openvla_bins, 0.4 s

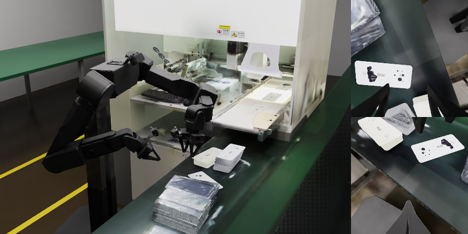R -77 179 1775, 76 57 32, 14 35 -93, 0. L 56 149 1739, -16 96 23, -57 -28 77, 56. Base. Camera 852, 0 -94 -34

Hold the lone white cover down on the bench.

128 128 128 128 128 128 0 128 128 128 128 128 128 141 144 124 128
